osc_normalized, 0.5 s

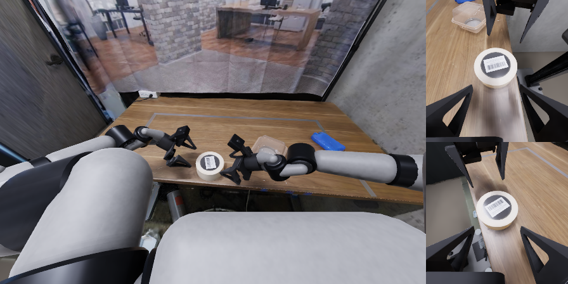R 366 1 84, 35 70 -62, 89 -45 -1, 89. L 407 144 82, -9 -78 -62, -99 12 0, 89. Base. Camera 66 59 509, 70 0 -71, 0 -100 0

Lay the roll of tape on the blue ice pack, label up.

[0.027, 0.031, -0.037, -0.011, 0.005, -0.003, -0.99, 0.000, 0.000, 0.000, 0.000, 0.000, 0.000, -0.99, 0.000, 0.000, 0.000]
